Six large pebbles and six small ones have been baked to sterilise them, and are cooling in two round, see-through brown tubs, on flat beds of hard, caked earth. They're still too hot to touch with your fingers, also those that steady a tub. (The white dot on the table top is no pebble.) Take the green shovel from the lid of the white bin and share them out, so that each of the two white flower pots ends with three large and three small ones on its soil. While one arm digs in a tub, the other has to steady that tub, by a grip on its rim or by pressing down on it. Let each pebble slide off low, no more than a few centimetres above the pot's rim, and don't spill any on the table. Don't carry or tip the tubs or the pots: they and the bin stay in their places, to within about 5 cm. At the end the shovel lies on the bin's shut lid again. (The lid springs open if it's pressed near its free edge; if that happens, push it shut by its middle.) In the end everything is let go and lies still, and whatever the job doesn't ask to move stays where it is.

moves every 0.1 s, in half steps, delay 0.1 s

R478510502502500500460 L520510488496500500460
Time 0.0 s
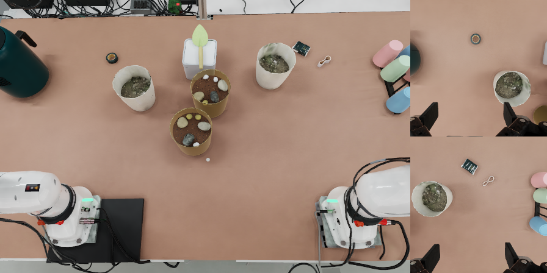C569 R626632413498600498600502500090e628585298 L375635414502600502600498502090e366583295

R458522506506500500460 L540522476490498498460
R408546512512500500460 L584548448478498496460
R364566514516500500474 L622570426468494494460
R334580508518500500492 L650586412462494494473
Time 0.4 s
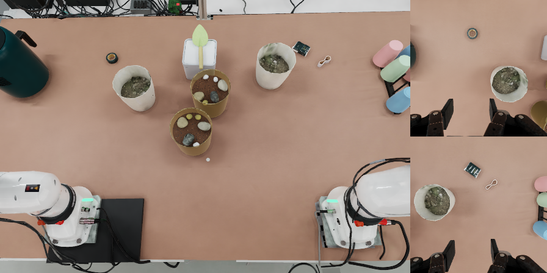C569 R619636416498600501600502501052e627584298 L381639411503600497600497502051e367583295

R324584502520500498500 L658592406460492494478
R330584498522500498500 L656596404460492494492
R338582500524502496500 L650598404460492494500
R346580502524502496500 L644600404460492494500
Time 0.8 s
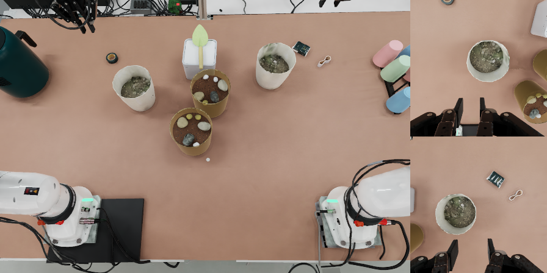C569 R591650420496599510600504503046e623584296 L405652397506597477600495505027e370584299

R346578506524502496500 L642600406460492494500
R344580512524500496500 L638598410460490494500
R340582520522500496500 L634596414462490494500
R336588526522500498500 L624594420466490494500
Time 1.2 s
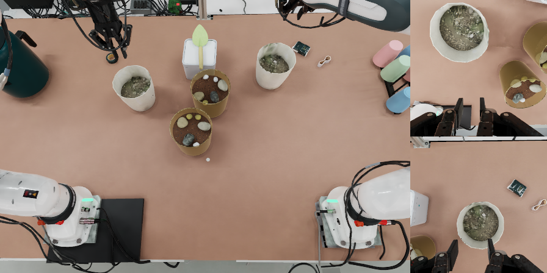C569 R566662420497597522600502503046e619585297 L427668383510590458599493509027e374587305

R334588530522502500500 L618592428468490494500
R332590534522502500500 L616592432470490494500
R330586536522500500500 L614590434472490494500
R330582538522500500500 L602588442474492496500
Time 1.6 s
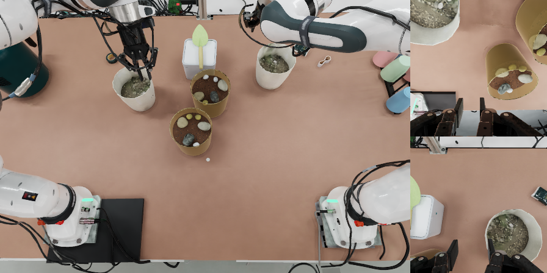C569 R541677422498594533600500504046e612589305 L445682372514581444599492513027e378591312

R330580542520500502500 L590586450478492496500
R348576542518502502500 L562572470486494498500
R366570544516502502500 L538558486492494498500
R380568546516502502500 L518530496496494500500
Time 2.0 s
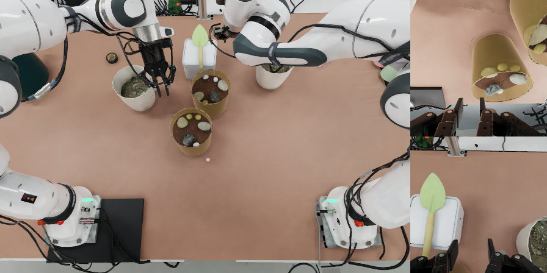C569 R518690424498591541600500505046e602598315 L457696365516575436598492515027e382597320

R386566544518502502500 L510508500498494500500
R388566542518502502500 L508496500
R388568538518502500500 L508490500
R404554536514502500500 L508490500
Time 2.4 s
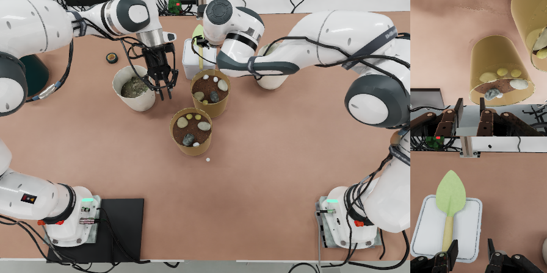C569 R502702427498588547600500505046e591608322 L458699364517574435598492516027e383599322

R420540534512502502500 L506490500
R450516532510502502500 L504492500
R472498528510502500500 L502492500
R488488524508502500500 L500494500
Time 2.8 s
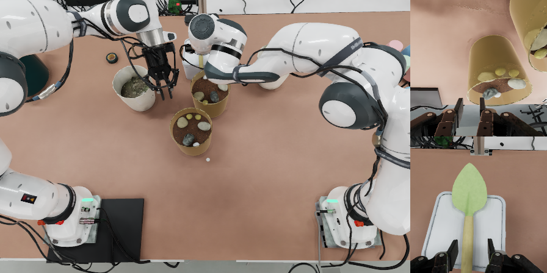C569 R492711428497587550600500506046e584617325 L459699364518573435598492518027e383599322

R492484518506502500500 L498496500
R492486514506502500500
R494488512
R494492510
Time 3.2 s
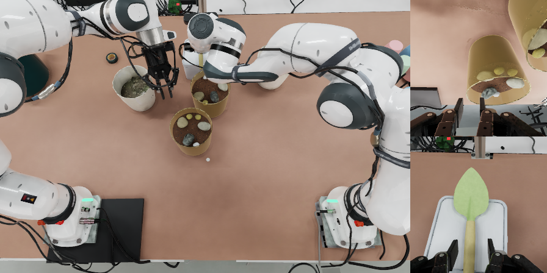C569 R491709430497586551600500506046e583618325 L459698364518574435598492518027e383598321

R496498506
R498502504
hold
hold
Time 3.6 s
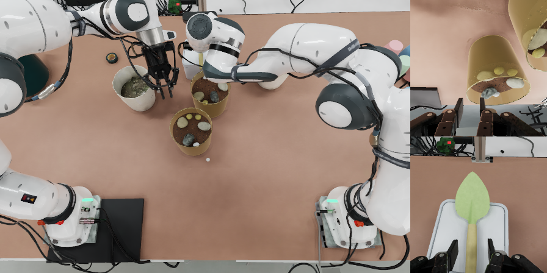C569 R490709431497585553600500505046e583618325 L459698364518574435598492518027e383598321

hold
hold
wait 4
R498514502500502500493
R494528506500502500493
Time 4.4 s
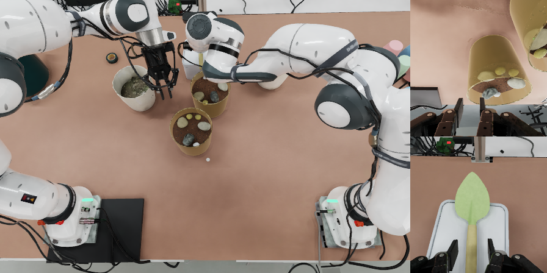C569 R490709431498585553600500505045e582619325 L459698364518574435598492518027e383598321

R492542508500502500493
R488552510
R488548510
R488540510
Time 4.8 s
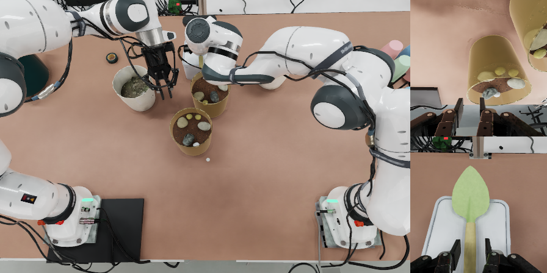C569 R490714431499585552600499504038e581622326 L459698364518574435598492518027e383598321

R490528508
R490518508
R492508506
R492502506
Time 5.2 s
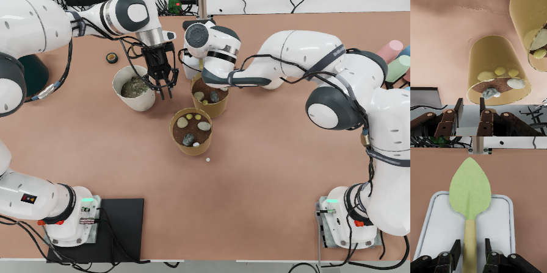C569 R490719432500585552600498503038e580625327 L459698364518574435598492518027e383598321

R492500504
R492500504
R492502504
R494502502
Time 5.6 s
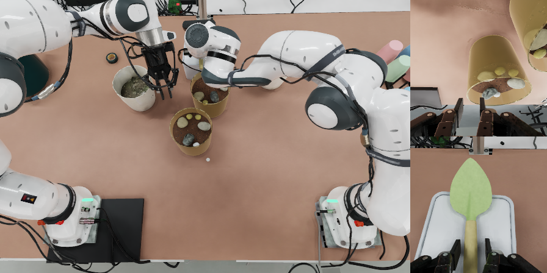C569 R490719432499585552600499503038e580625327 L459698364518574435598492518027e383598321

R496504502
hold
hold
hold
